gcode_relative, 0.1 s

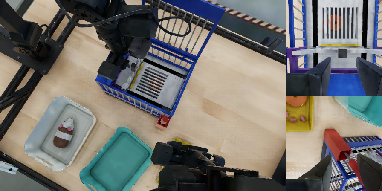R -82 -77 163, 23 44 -87, -24 89 39, 29. L 70 135 167, 1 -26 -97, -100 -3 0, 32. Camera -119 -3 732, 20 10 -97, 45 -89 0

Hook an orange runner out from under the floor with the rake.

T1 G91 G1 X7.9 Y9.2 Z10.7 A-4.3 B-4.8 C6.6 S29.7
T2 G91 G1 X0.0 Y0.0 Z0.0 A0.0 B0.0 C0.0 S32.4
